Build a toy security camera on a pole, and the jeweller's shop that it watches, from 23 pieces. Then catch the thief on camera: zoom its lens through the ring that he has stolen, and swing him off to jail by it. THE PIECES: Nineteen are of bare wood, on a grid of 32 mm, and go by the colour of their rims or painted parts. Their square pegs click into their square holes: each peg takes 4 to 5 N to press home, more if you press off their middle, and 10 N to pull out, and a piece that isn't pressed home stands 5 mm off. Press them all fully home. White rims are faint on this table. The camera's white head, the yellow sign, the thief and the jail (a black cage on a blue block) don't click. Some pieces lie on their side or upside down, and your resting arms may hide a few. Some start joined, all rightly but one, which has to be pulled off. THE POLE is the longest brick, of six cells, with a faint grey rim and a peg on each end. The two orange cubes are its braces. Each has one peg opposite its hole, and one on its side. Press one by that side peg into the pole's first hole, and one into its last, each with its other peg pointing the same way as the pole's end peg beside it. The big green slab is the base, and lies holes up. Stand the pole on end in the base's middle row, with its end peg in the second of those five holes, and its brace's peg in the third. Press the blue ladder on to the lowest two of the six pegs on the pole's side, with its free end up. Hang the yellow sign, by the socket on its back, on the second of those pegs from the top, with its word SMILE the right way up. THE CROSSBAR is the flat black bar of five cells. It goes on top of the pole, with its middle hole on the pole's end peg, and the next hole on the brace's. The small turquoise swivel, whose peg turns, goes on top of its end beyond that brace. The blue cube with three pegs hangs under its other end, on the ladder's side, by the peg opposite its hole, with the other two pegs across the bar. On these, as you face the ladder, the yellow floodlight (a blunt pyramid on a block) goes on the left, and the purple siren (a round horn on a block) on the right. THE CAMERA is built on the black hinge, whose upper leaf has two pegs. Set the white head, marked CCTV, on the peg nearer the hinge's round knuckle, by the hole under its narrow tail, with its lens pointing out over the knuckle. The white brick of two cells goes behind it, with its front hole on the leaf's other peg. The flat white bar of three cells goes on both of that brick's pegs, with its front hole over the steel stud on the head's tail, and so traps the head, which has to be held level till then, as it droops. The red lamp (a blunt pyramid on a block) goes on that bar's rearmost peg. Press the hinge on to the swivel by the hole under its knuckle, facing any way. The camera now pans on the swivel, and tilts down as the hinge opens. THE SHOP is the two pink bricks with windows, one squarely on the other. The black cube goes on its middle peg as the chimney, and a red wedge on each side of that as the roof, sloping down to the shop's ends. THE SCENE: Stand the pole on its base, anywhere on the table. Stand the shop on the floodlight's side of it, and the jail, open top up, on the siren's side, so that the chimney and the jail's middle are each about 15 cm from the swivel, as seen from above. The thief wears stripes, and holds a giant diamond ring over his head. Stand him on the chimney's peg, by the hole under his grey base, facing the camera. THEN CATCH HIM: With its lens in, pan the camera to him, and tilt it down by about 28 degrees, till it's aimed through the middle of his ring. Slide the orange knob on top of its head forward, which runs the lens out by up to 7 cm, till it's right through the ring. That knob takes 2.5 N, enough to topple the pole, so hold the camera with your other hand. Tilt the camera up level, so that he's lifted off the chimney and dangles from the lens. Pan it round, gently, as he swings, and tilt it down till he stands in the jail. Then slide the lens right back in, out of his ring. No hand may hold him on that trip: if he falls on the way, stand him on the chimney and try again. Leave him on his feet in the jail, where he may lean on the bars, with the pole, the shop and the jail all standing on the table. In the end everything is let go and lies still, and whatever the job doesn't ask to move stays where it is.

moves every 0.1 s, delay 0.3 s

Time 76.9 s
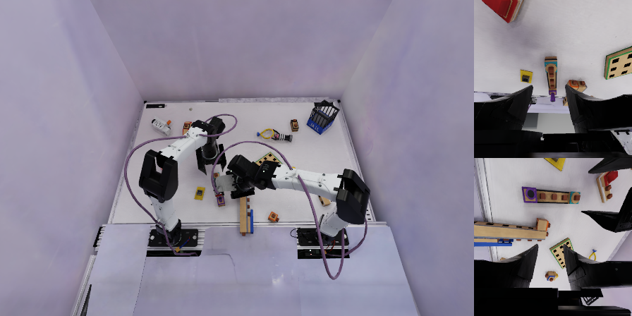C559 R498711342455587521477465591056 L469716363501600504598498521070

R494491498508484488500 L456480498516508500500
R493491498508482487500 L456479499518508500500
R494491498508484488500 L463484498516509501500
R495492497508482487500 L463487497516509503500
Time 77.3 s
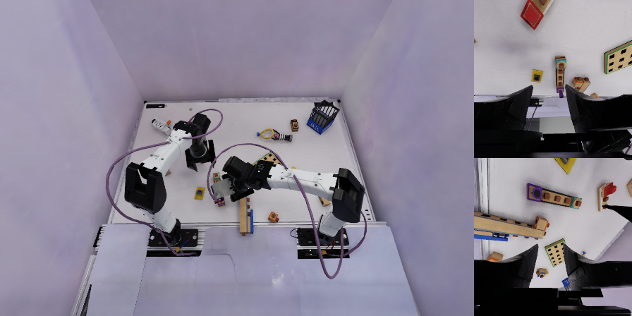C559 R497710341459589521463463585056 L461710362505599513598493518070

R495491496509480486500 L463489497517509504500
R492490495509478485500 L463491496518508506500
R492490494510476484500 L464489497518508507500
R493491493509476484500 L469490500518508507500
